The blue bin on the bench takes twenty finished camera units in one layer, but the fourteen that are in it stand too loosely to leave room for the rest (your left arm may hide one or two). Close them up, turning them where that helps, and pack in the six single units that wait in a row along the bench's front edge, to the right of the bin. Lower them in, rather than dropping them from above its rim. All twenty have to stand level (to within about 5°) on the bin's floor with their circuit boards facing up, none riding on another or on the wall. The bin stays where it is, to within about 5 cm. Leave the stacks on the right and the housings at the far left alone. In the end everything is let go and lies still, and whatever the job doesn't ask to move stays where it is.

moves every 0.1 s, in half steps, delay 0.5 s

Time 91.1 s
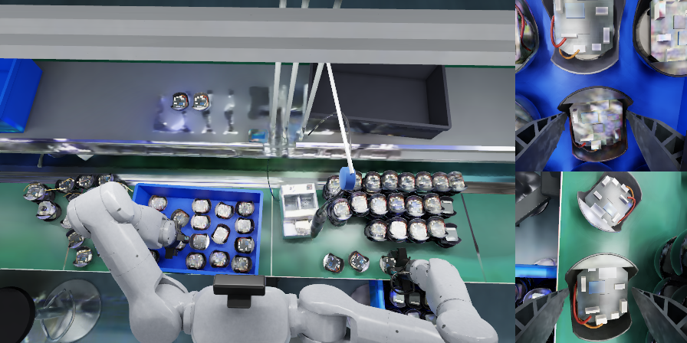C569 R620801266486597520497479598065e601674219 L414811290500600501492501400064e409668291

R478496505 L495498493500498500514
R474498504498500501490 L496500502500498500506
R467498505496500502490
R467498505496502502490 L496488502
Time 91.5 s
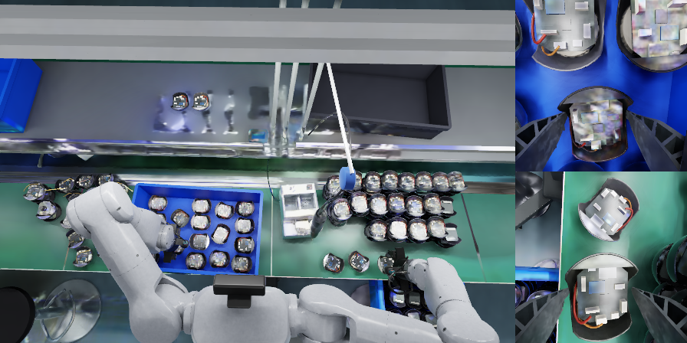C569 R616799265485597518497481598065e600673218 L413811286500600501491501400064e408668291

R467496503 L498476501
R467496505497500503490e498500490 L499468503
R480498504e501504491 L499480503
R480498508 L499480507501502502500
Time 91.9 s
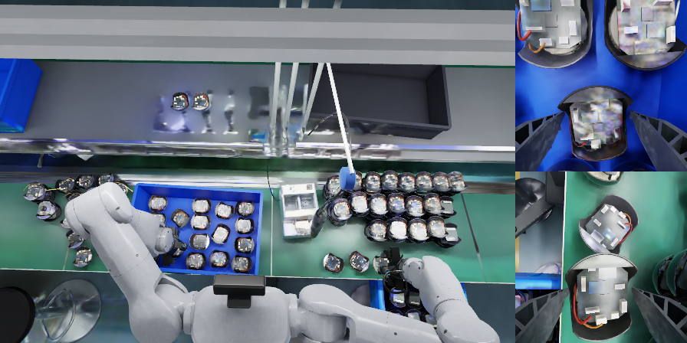C569 R612799265485597516498483599065e599672218 L412811284500600500492500400071e408668290

R472498505498502501490 L499476507500506500500
R467498505 L500470511500506500500
R477498507 L499478509
R478498505499500503490 L501490517502508499509
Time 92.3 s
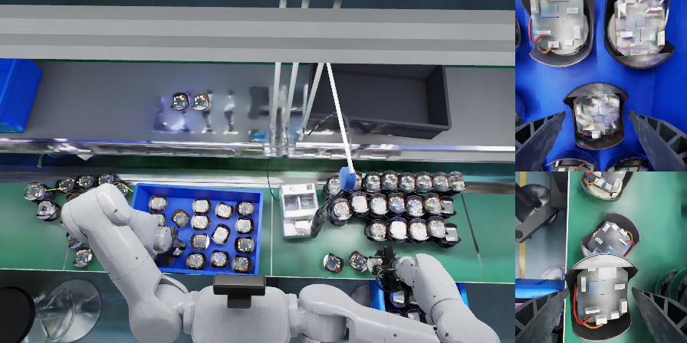C569 R607799265484598513499486599065e599671217 L412807284500600500492500400070e409664288

R472496505497502503490 L502496525502514499509
R466498506496502502490 L500498532501516502506
R466498506496500502490 L505498533501516502500
R466498506 L503498529500516500500
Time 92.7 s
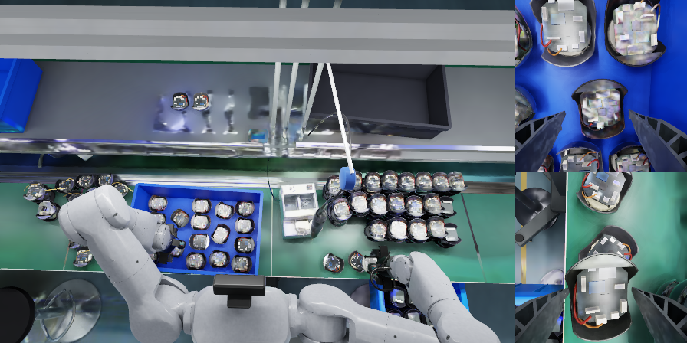C569 R602799265484598512500488599065e599671217 L412803286500600500489500401070e411660286

R466498506497500503490 L503498529500516500500
R463498504 L502498532500516500500
R464500506 L504500531500516500500
R464500506497500503490 L504500531500516500500
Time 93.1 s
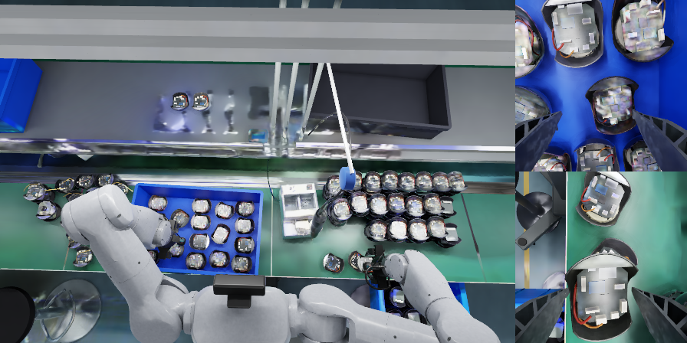C569 R598799266483598510501490600065e599671217 L413802290500600500481500402078e413659287

R466498506 L505500528500516500500
R464498508 L503498529500516500500
R464498506499502503490 L503498529500516500500
R464498506 L502498532501516502500
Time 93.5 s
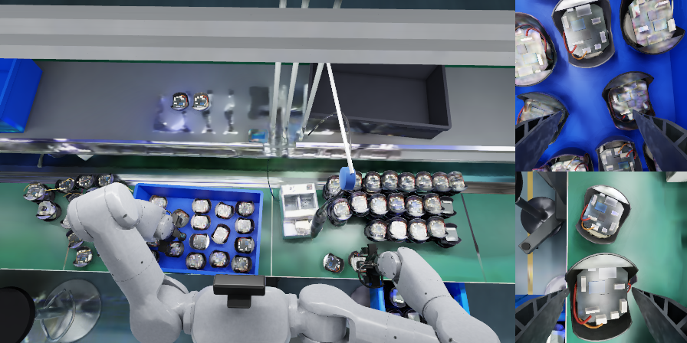C569 R592799266483598508501492600065e599671217 L414801296500600500470500405078e416659288

R464498508497500503490 L502498532501518502500
R464498508 L503500529500516500500
R465498510 L502500525500514500500
R468498507498500501490 L503500523500512500500
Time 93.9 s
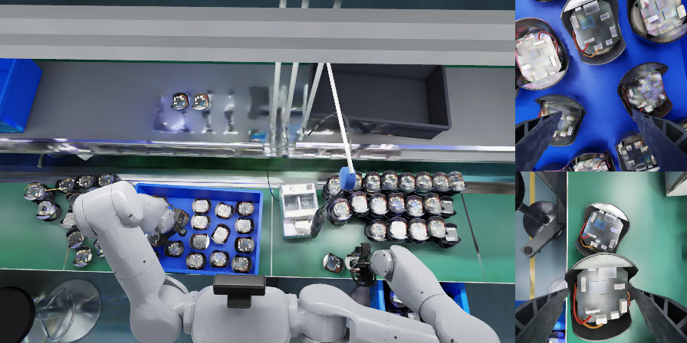C569 R586799267482598506502494600065e600672218 L415801301500600500459500409078e418659289

R470498506 L504498520500510500500
R471498508 L503500518500510500500
R474498506499500503490 L501500517500510500500
R476498505 L502500514500508500500
